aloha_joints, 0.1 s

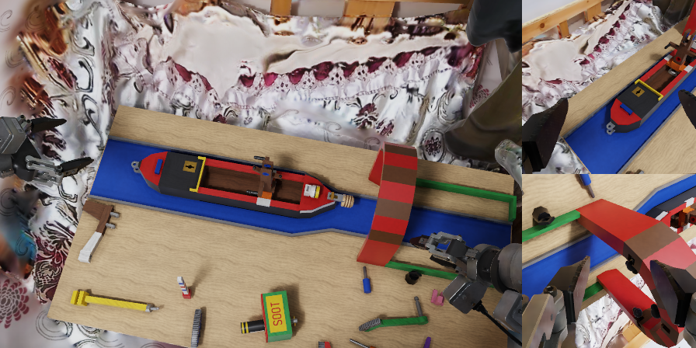R joints -106 -5 70 126 -12 20 -47, 406 -203 315, 40 42 -81, 32 77 56, 52. L joints -25 -9 66 -76 -71 8 58, 560 375 376, 51 -70 -50, -79 -62 6, 89. Camera 106 59 1290, 40 1 -92, 3 -100 0
[-0.430, -0.166, 1.150, -1.333, -1.231, 0.146, 1.008, 0.88, -1.857, -0.081, 1.223, 2.207, -0.215, 0.343, -0.817, 0.51]

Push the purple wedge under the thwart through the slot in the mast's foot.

[-0.430, -0.166, 1.150, -1.333, -1.231, 0.146, 1.008, 0.88, -1.880, -0.091, 1.201, 2.254, -0.335, 0.422, -0.795, 0.42]
